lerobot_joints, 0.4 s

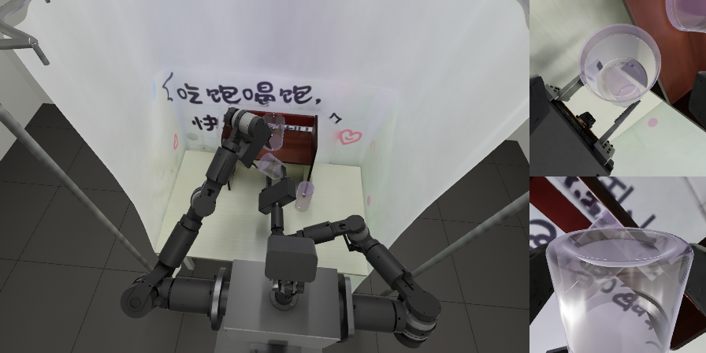R joints -25 114 152 69 -9 -95 68, 526 42 297, 99 8 -8, -12 69 -72, 72. L joints -34 115 18 4 -128 101 -86, 522 104 408, 28 -26 -92, 80 -47 37, 85. Camera -183 49 1310, 56 3 -83, 9 -100 2
{"right_j1.pos": -24.8, "right_j2.pos": 114.4, "right_j3.pos": 152.1, "right_j4.pos": 68.8, "right_j5.pos": -9.0, "right_j6.pos": -94.9, "right_j7.pos": 67.6, "right_grip.pos": 84, "left_j1.pos": -33.8, "left_j2.pos": 114.6, "left_j3.pos": 17.7, "left_j4.pos": 4.4, "left_j5.pos": -128.5, "left_j6.pos": 101.2, "left_j7.pos": -85.6, "left_grip.pos": 99}

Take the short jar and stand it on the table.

{"right_j1.pos": -24.7, "right_j2.pos": 114.6, "right_j3.pos": 152.1, "right_j4.pos": 68.7, "right_j5.pos": -9.0, "right_j6.pos": -94.9, "right_j7.pos": 67.5, "right_grip.pos": 79, "left_j1.pos": -31.8, "left_j2.pos": 114.9, "left_j3.pos": 31.7, "left_j4.pos": 7.0, "left_j5.pos": -142.0, "left_j6.pos": 101.6, "left_j7.pos": -87.7, "left_grip.pos": 100}
